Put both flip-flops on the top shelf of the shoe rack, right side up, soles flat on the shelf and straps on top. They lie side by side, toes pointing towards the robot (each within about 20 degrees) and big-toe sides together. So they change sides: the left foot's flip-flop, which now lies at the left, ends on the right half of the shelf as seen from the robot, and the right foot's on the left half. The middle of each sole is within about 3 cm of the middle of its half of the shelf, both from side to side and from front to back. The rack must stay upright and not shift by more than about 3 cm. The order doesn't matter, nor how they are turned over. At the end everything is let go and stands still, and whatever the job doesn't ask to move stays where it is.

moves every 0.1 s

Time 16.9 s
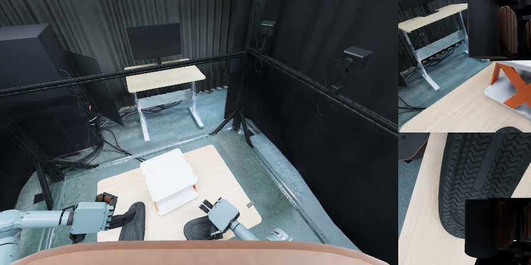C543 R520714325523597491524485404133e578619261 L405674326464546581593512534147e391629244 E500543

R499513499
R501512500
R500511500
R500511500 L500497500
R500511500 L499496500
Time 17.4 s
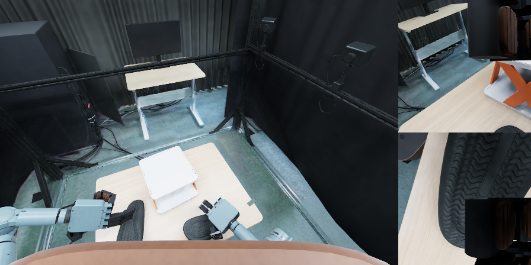C543 R519713325524597491523485404133e576619261 L405670328465546582594512533147e389629247 E500543

R500507500 L500496500
R500506500 L500496500
R500507500 L500495499
R500508500 L500497500
R500507500 L500497500
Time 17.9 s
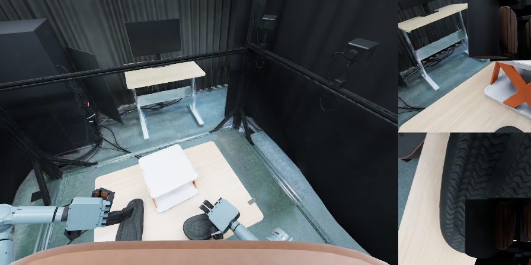C544 R522718323524597491525485404133e579623260 L406670323463546581593512536147e393633241 E500543

R500506500 L500497500
R500505500 L500497500
R500505500 L500497500
R500505500 L500498500
R500504500 L500498500
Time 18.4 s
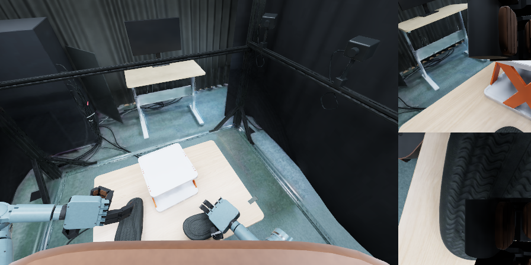C542 R523713327524597491523485404133e578619262 L407663329465546582593512534147e392628248 E500543

R500504500 L500498500
R499502500 L500498500
R500502500
R500503500
R500503501
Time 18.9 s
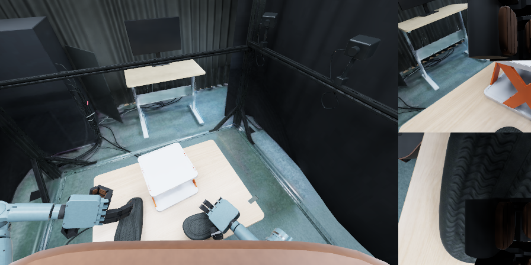C543 R517716320524597490522485404133e571621254 L402664323466546582594512532147e386630243 E500543

R500503500
R500503500
R500503500
R500503500
R500503500
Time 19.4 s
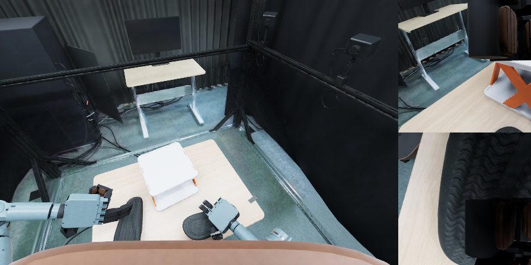C543 R516715320524597491522485404133e571621254 L402662323466546582594512532147e385630243 E500543

R501503501
R500503500
R500503500
R500503500
hold
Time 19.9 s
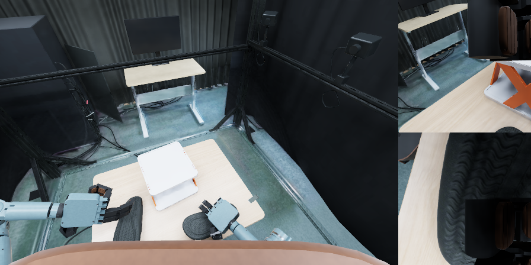C543 R516715319524597491522485404133e571621254 L402661323466546582594512532147e385630243 E500543

hold
hold
R500500500500501500460
R501500501501501500460
R500500500500500500460
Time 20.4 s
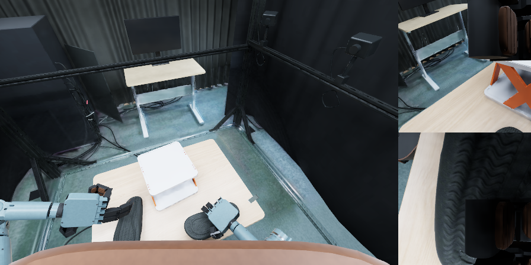C543 R516715320524597491522485403097e571621253 L402661323466546582594512532147e385630243 E500543

R500501499500500500460
R500500501500500500460
R500500501500500500460
R500500500500500500460
hold
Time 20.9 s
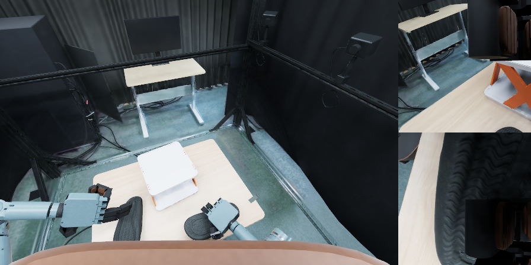C543 R516715320523597490522485404097e571621253 L402661323466546582594512532147e385630243 E500543

hold
hold
hold
R501495499
R501489498
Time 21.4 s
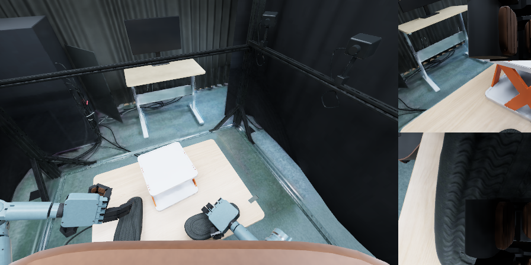C543 R517715319524597490522485404097e572620254 L401661324466545582594512532147e385630243 E500543

R501485497
R501485497
R500481502500502503490e481479490 L500502500e501481496
R500484500e459469485 L500503500e502474495
R501490494e459470488 L500502499e502476497
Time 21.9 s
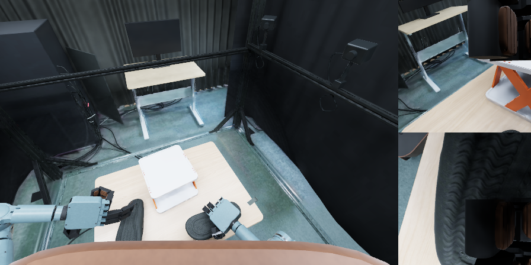C544 R522716323524597493526487404096e585624260 L406669323463545581593512536147e392632241 E500543

R500488494e473475491 L500502499e502479497
R500484498e494483492 L500504499
R501487496 L500507499
R502486497 L500508499
R501484499499502503490e479477491 L500510500e501479500
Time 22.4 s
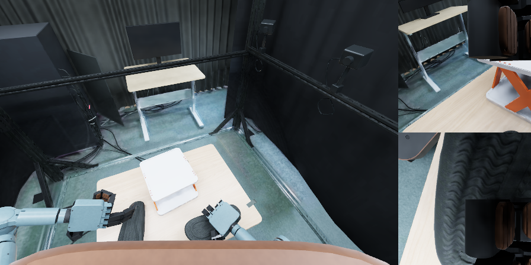C542 R519710323525596491523486404096e584619261 L403668330465545582594512533147e388627248 E500543

R501485498e458467489 L500508500e501473500
R500489495e459467492 L500503499e501474501
R499493498e469478495 L501503499e501484501
R500495502502498497490e493494494 L500506499
Re498499494 L500509500
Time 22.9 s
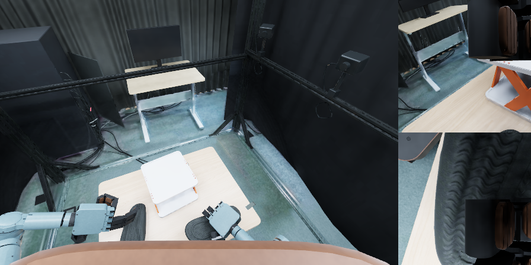C543 R520714321525597491523486404096e576619258 L403677327465546582593512534147e389628245 E500543

Re494498493 L500508500
Re490497493 L500505500
Re489497493 L500503500
Re490497493 L500502500
Re490497493
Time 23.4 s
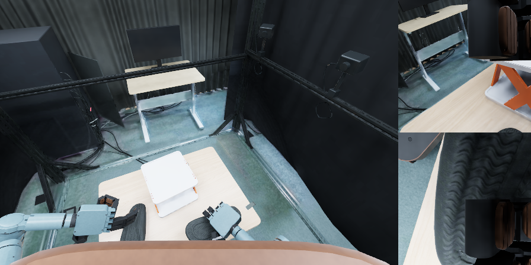C543 R520715321524597491523485404096e577620258 L403679327465546582593512534147e389628245 E500543

Re489497493
Re489497493
Re489497493
R496496503500501502490e499499501
R487485510500503508490e501499503
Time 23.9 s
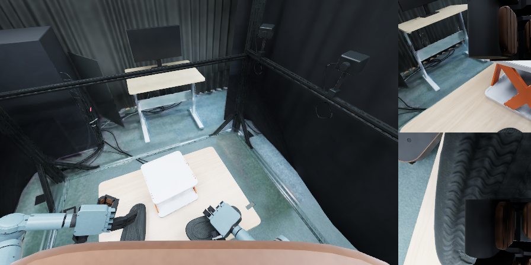C543 R519713322521597490522486403096e578619259 L403679327465546582593512534147e389628245 E500543

R476469520499506515490e508500506
R467452529499507520490e513500509
R464437534499508525490e514499511
R464423536498508529490e515498513
R467413535498506531490e516497513
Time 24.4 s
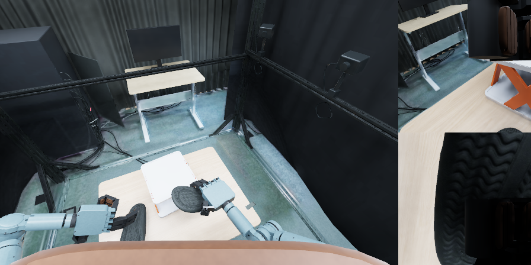C543 R500680338473595487514491401096e584619264 L403679327465546582593512534147e389628245 E500543

R474406531499505531490e515496513
R481405525499503530490e516496512
R487411518499501527490e514496511
R494422513499500522490e512496509
R498440506499499517490e510497506
